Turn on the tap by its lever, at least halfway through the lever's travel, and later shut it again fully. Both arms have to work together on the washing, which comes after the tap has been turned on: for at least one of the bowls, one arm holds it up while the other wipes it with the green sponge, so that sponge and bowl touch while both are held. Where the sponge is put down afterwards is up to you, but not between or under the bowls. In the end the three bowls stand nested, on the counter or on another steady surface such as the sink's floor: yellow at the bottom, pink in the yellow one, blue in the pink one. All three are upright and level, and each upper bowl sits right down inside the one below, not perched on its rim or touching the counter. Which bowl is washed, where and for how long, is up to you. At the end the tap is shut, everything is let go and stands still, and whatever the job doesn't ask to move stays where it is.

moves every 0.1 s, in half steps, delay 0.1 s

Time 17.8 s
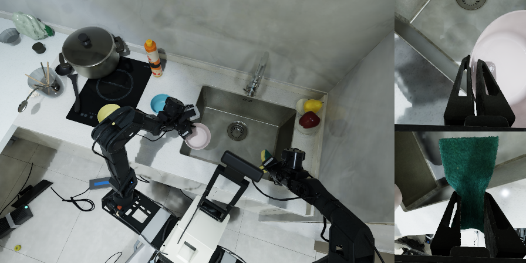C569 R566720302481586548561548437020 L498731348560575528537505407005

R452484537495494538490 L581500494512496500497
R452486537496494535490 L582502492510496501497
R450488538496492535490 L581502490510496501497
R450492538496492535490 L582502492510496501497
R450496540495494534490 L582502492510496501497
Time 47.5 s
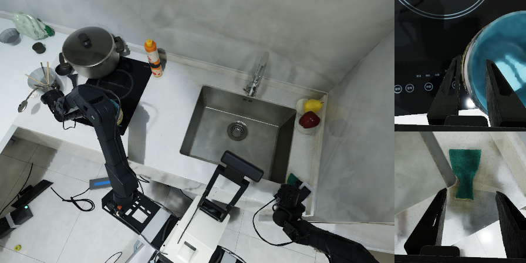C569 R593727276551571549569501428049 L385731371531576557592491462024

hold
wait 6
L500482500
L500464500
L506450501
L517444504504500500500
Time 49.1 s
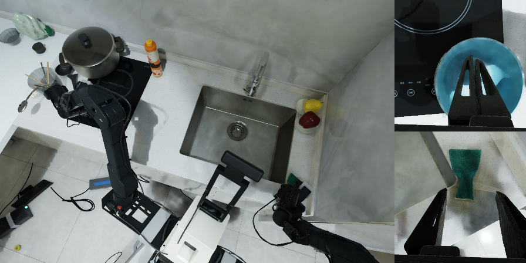C569 R593727276551571549569501428049 L398722372533573559592487464000

L588494505508506497500
L586494503509506499500
L585496501507506500500
L586496503506506499500
L585496504508506497500
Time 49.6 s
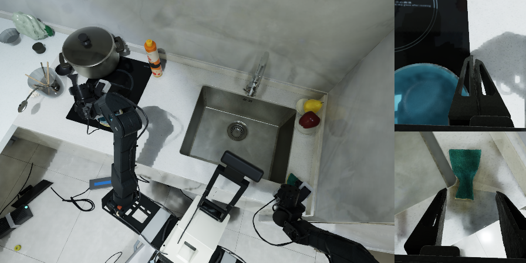C569 R593727276551571549569501428049 L417722374536570562592485463000

L584496502508506497500
L583496501507506496500
L584496502507506496500
L584496502507506496500
L585498501507506496500
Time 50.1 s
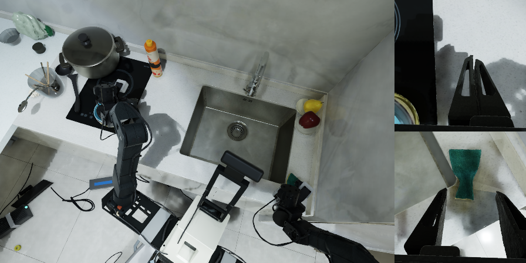C569 R593727276551571549569501428049 L435722375540565565591483462000

L584498499507506496500
L584498499506506494500
L583496501506504494500
L583498501506504494500
L583498501506506494500
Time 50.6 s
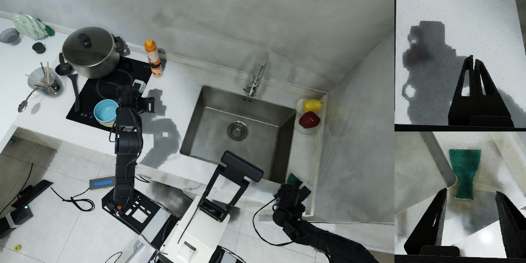C569 R593727276551571549569501428049 L454721377542561568590482460000

L583500501503506493500
L583500501503504493500
L584498502506504494500
L585496504506504494500
L583500505505504492500
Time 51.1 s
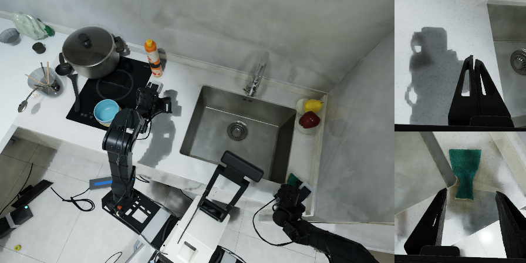C569 R593727276551571549569501428049 L470721377545557569589480459000

L582502503503506493500
L582504503503504493500
L582504503503504493500
L582504503503504493500
L582506503503504493500
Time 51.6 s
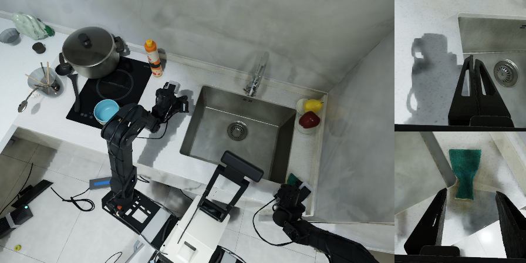C569 R593727276551571549569501428049 L489721378548551571587478457000

L583506505503502493500
L582508503504502495500
L582508503504504495500
L584508502504504495500
L582508503504502495500
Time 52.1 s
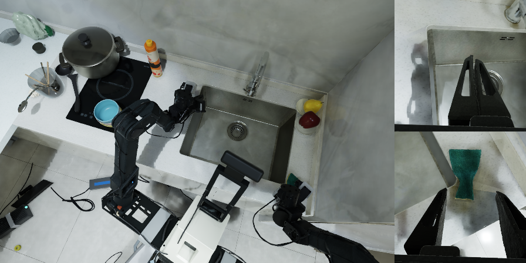C569 R593727276551571549569501428049 L507721380551546573586475455000

L582508503502504496500
L582508503502504496500
L582508503504502495500
L583512501504502495500
L583514501
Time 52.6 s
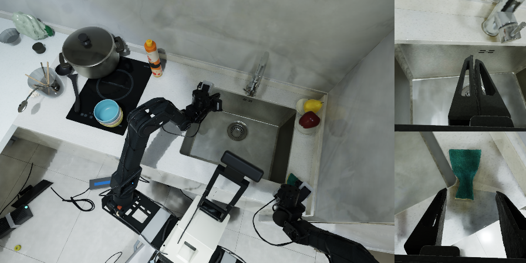C569 R593727276551571549569501428049 L525720381554540574584472454000

L582512503503502498500
L582510503504504495500
L580514504502504496500
L577518506503502498500
L568522519
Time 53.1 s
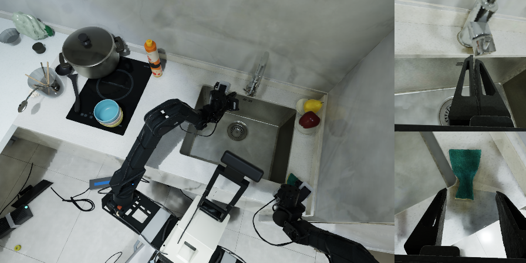C569 R593727276551571549569501428049 L545720383556534575582470452000

L556528526
L535526523
L520514525
L509504530
L501494532
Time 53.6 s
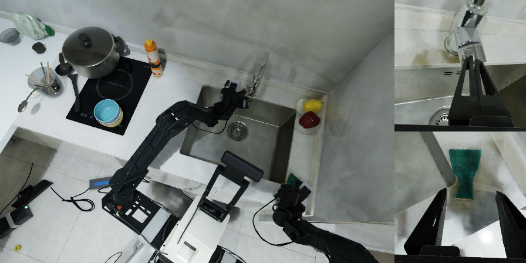C569 R593727276551571549569501428049 L554724388557536574582471451000

L499490529
L498488527
L499490524
L499492522
L499494517
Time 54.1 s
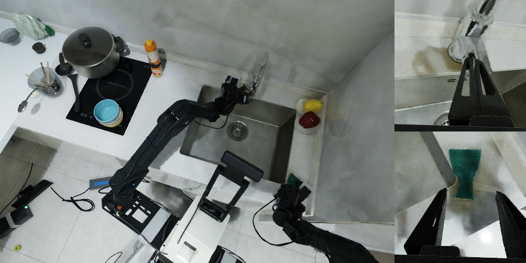C569 R593727276551571549569501428049 L554723392557536574582471451000

L499494517
L500492519
L498494515
L497494511
L497492511
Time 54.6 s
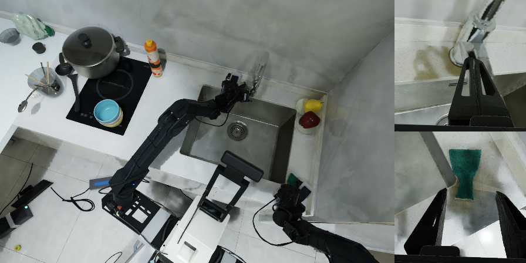C569 R593727276551571549569501428049 L555722394557536574582472451000

L497492511
L497492511
L497492511
L497492511
L497492511
L497492511
L497492511
L497492511
L497492511
L497492511
L497492511
L489488502
L484482493
L470472490
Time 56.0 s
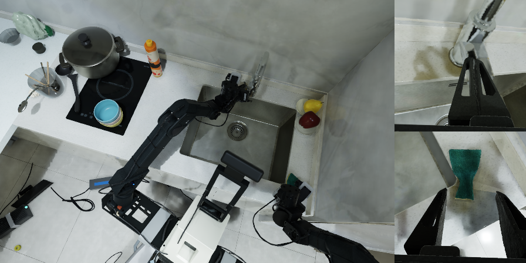C569 R593727276551571549569501428049 L554722394557536574582471451000

L462460488
L456448497
L452440506
L450438510
L451440509
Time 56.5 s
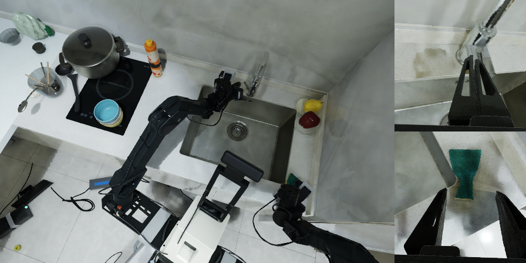C569 R593727276551571549569501428049 L545713393557535575582471451000

L468462506
L483480503
L496494500
L497504499
hold
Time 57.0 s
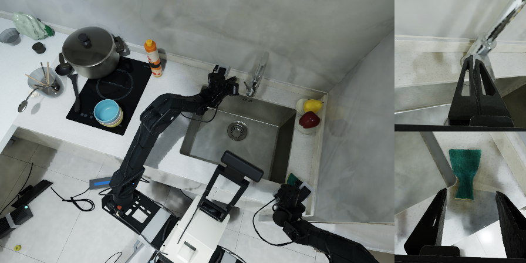C569 R593727276551571549569501428049 L541707394557534575582471451000

hold
hold
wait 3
L500500500500500500540
L500500500500500500540
L500500500500500500539
